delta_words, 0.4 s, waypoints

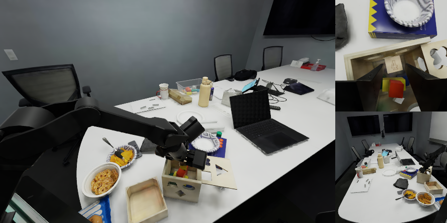R 52 439 342, 25 88 40, 91 -7 -42, 40. Camera 567, -1 52 85, 100 3 0

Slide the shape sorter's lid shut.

R right 50 up 29 near 34 tipnear 10 cw 3 tipright 1 close 34
